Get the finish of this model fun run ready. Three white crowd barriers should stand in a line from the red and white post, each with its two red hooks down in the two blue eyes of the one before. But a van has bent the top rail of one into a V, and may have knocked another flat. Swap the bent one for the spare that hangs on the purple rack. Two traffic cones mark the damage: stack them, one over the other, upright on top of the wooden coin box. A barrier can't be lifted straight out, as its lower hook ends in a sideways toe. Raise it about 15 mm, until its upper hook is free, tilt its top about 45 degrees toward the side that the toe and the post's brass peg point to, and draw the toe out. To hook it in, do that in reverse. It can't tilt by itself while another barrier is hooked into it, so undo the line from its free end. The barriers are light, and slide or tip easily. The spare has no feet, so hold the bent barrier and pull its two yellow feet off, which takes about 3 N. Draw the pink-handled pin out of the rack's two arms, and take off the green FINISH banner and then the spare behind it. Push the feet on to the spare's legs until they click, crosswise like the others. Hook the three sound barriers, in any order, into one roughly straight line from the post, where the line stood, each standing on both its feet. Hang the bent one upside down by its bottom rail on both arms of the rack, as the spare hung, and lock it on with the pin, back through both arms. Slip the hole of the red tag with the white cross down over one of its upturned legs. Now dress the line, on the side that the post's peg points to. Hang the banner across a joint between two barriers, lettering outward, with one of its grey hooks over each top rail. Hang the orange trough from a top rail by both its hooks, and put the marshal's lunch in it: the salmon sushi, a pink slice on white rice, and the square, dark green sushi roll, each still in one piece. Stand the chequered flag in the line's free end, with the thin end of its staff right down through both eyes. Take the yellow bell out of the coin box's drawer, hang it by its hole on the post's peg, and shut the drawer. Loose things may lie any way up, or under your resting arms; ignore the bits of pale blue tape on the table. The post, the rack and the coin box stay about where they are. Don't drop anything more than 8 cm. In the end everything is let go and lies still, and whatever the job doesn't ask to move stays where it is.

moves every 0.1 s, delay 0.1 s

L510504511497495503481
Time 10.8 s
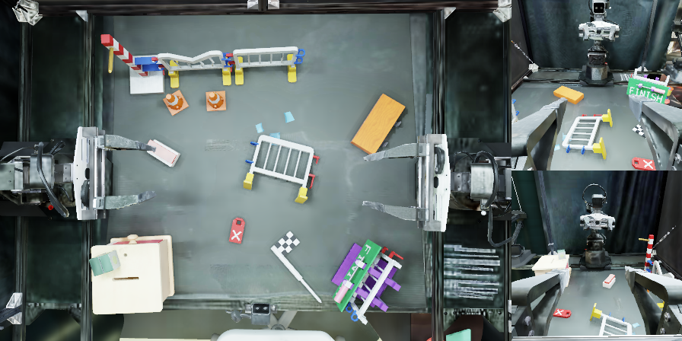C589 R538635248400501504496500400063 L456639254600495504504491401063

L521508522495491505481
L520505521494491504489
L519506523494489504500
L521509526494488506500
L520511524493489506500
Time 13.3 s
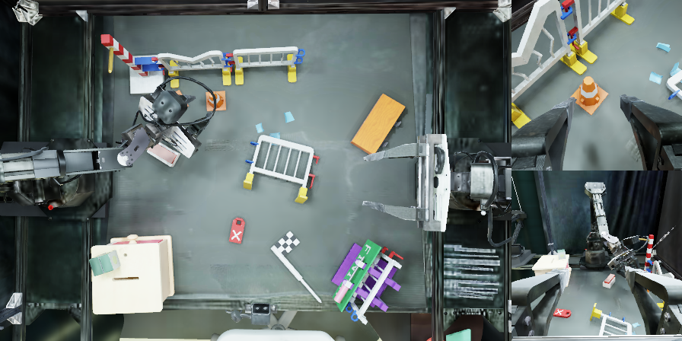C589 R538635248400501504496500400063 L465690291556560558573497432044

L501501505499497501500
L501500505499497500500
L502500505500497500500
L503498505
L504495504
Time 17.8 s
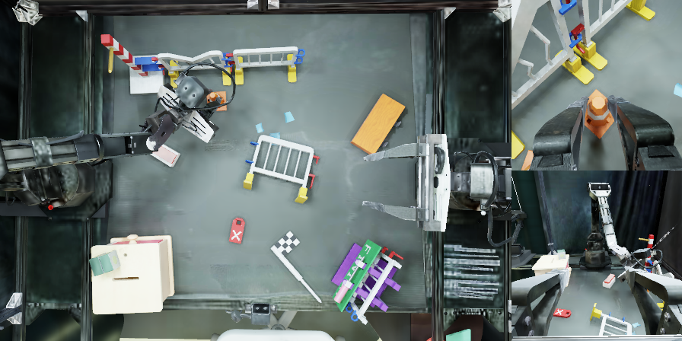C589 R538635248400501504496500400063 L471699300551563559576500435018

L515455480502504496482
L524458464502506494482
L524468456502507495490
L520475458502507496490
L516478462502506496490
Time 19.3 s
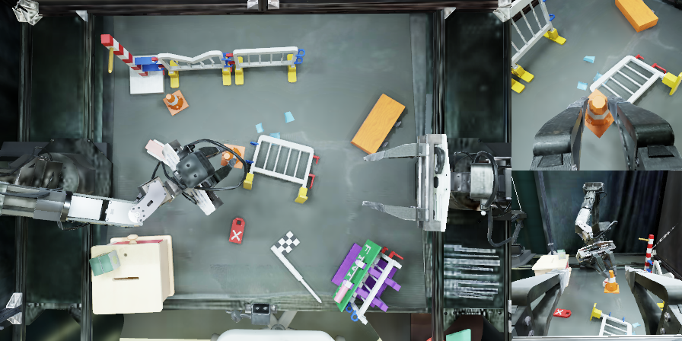C589 R538635248400501504496500400063 L483673261568554549560498420018

L497486468500506499490
L496484460500507499490
L498488469500506499490
L496489469499506499490
L493490466499506500490
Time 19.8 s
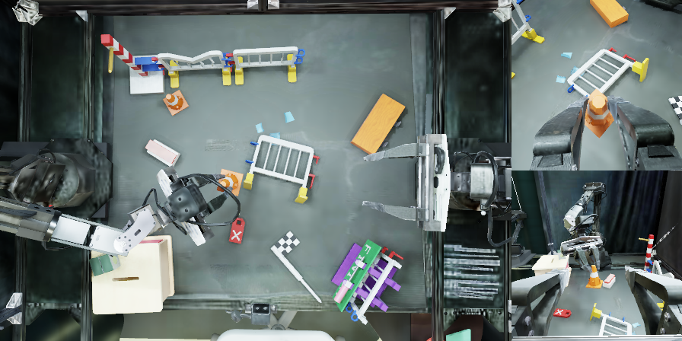C589 R538635248400501504496500400063 L482669248572554543553497415018

L490489459499507500490
L492491469500506500490
L491494470500506501490
L489496467500506502490
L487497459500508502490
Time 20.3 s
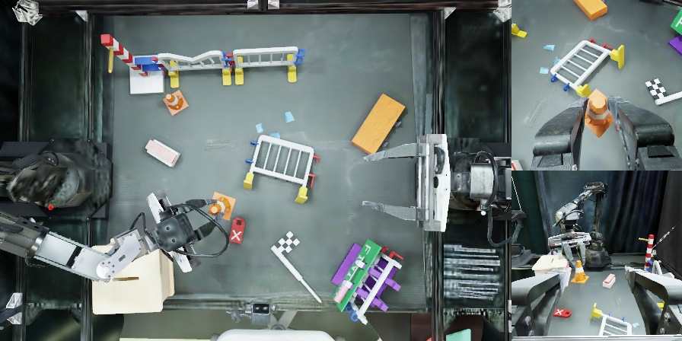C589 R538635248400501504496500400063 L478667235574555537547497412018

L490497468500506501490
L488498470500506501490
L486498468500506501490
L482498462499508501490
L487498470499506501490
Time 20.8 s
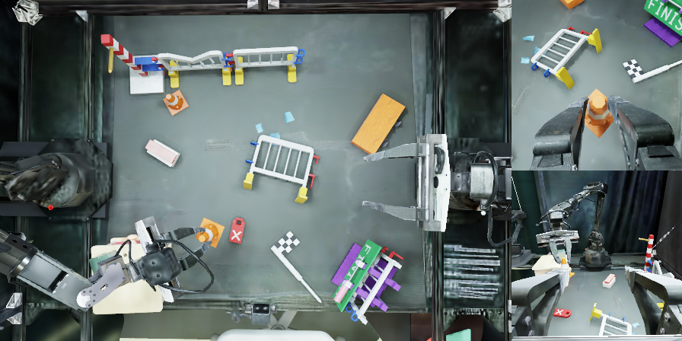C589 R538635248400501504496500400063 L472666221576557530538498407018

L484499472499506501490
L480500470500506501490
L476499464500508501490
L482499473499506500490
L481499475500506501490
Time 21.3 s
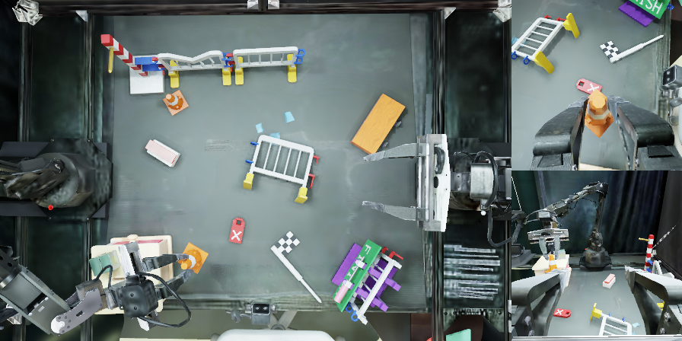C589 R538635248400501504496500400063 L464666208578559522528498404018

L477500475500506501490
L471500469500508501490
L478499476500506501490
L477499478500506501490
L474499479500506501490
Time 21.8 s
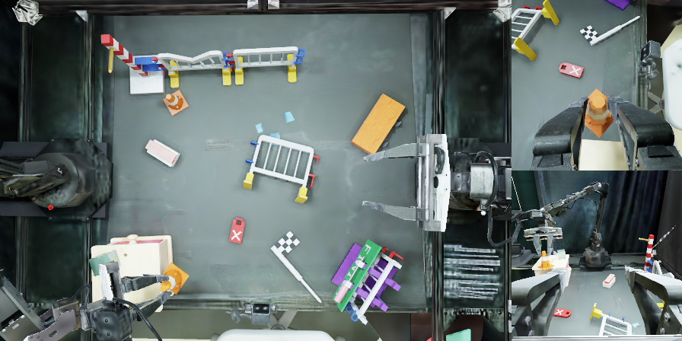C589 R538635248400501504496500400063 L454667198578560515520499402018

L470499476500507501490
L474499479500506501490
L479498484500505501490
L483499488500504501490
L486498490500504500490
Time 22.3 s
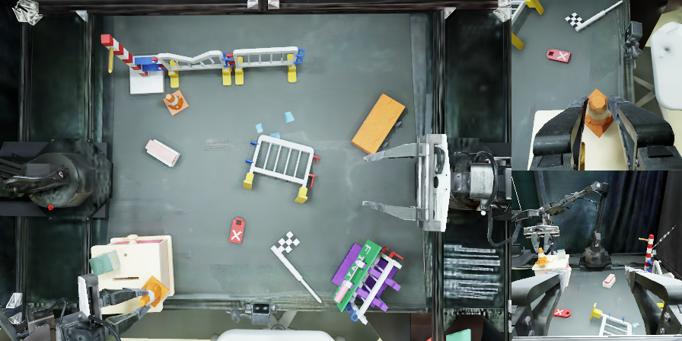C589 R538635248400501504496500400063 L444667191578562509512500401018

L488498491499503500490
L490498493
L491499493500502500490
L492498493
L492499493500502500490
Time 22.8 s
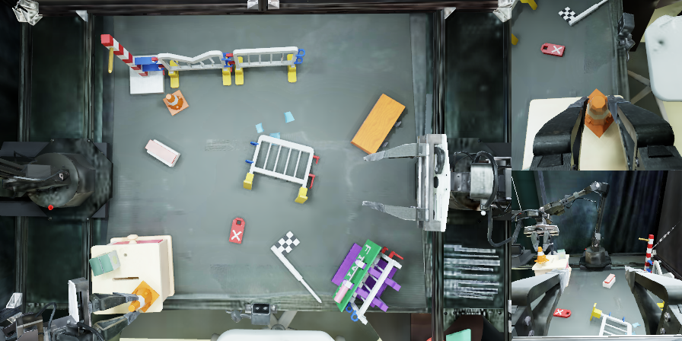C589 R538635248400501504496500400063 L439667188578562507509500400018

L495499495
L498499496
L500499498
L500500500
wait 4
L498506500
L497510501501501500490
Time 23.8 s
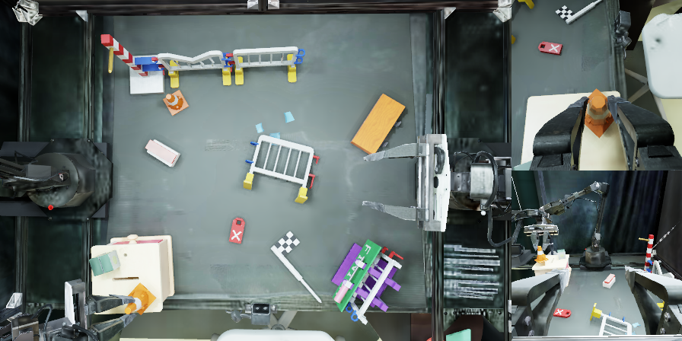C589 R538635248400501504496500400063 L438667188578563505508499400018

L496513500
L496512500502501501490
L497511500
L498511501
L498511500
